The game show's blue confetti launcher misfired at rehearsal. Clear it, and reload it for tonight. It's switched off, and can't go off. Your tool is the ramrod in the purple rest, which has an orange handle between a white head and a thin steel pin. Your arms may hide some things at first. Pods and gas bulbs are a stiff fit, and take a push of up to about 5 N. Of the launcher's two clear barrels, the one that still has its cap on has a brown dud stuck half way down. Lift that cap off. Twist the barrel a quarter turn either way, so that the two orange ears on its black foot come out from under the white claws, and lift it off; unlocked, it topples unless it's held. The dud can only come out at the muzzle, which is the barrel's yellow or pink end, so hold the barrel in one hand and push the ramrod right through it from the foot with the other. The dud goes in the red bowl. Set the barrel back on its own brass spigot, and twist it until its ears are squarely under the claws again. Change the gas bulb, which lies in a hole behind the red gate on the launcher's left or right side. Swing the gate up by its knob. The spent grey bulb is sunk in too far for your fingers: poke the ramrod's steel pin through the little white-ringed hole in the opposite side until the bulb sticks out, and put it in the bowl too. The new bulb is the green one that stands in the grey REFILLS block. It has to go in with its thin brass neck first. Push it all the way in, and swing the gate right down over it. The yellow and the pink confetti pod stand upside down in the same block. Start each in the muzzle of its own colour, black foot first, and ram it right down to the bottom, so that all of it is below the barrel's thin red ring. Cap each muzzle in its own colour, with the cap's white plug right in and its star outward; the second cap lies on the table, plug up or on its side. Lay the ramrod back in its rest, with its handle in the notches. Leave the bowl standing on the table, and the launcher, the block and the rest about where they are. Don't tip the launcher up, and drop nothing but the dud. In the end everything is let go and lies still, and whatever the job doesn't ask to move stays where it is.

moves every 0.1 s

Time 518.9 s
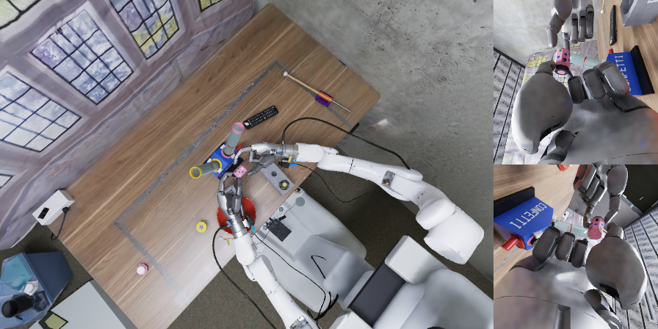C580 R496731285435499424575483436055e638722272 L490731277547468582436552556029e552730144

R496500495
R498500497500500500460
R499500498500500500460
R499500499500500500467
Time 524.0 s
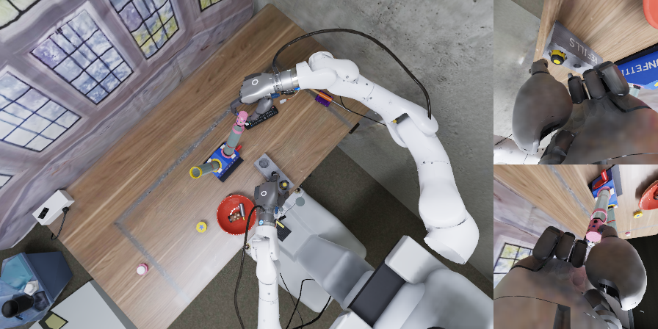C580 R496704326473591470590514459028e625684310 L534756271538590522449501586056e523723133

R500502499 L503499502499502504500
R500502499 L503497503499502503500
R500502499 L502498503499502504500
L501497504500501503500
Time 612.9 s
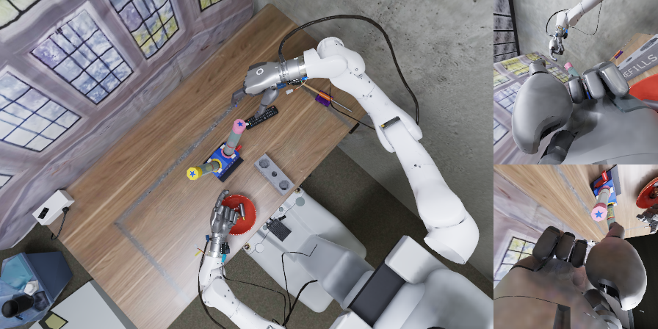C580 R500694329474592471591513459063e618690307 L482729255547430554517567573064e529726140

hold
hold
hold
hold
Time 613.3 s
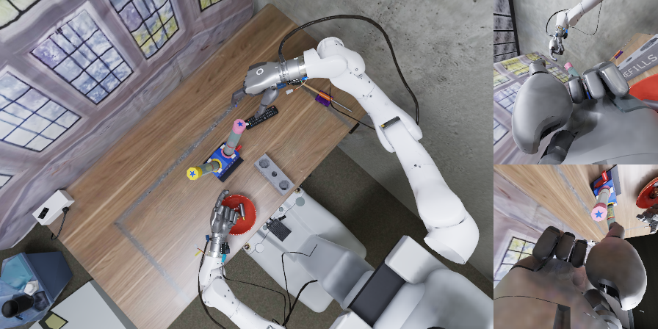C580 R500694328474592471591513459063e618690307 L482729255547430554517567573064e529726140

done
